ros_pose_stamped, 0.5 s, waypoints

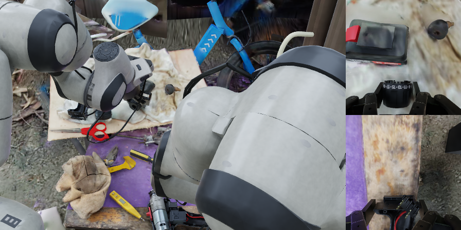R 248 -123 23, 2 1 -100, -99 -12 -2, 72. L 663 138 61, 45 -12 -88, -27 -96 0, 50. Camera -317 -59 913, 74 6 -68, 7 -100 0
right_pose: {position: {x: 0.2477, y: -0.1228, z: 0.0235}, orientation: {x: -0.749, y: 0.662, z: -0.006, w: 0.009}}
right_gripper: {position: 0.0725}
left_pose: {position: {x: 0.6626, y: 0.1379, z: 0.0615}, orientation: {x: 0.962, y: -0.130, z: 0.238, w: 0.031}}
left_gripper: {position: 0.0502}

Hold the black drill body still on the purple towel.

right_pose: {position: {x: 0.2477, y: -0.1228, z: 0.0235}, orientation: {x: -0.748, y: 0.664, z: -0.007, w: 0.008}}
right_gripper: {position: 0.0316}
left_pose: {position: {x: 0.6626, y: 0.1380, z: 0.0607}, orientation: {x: 0.963, y: -0.130, z: 0.235, w: 0.030}}
left_gripper: {position: 0.0088}
